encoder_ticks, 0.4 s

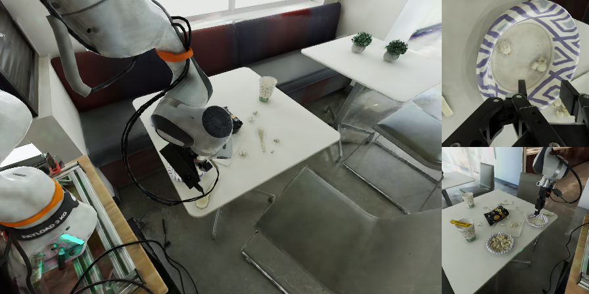R joints -40 15 24 -148 48 149 -65, 398 -35 71, 6 47 -88, -8 88 47, 43. Camera 176 -430 646, 44 49 -75, 75 -67 1
1593,2223,2325,363,2592,3744,1307,43

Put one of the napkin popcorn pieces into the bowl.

1706,2256,2317,423,2400,3771,1380,43
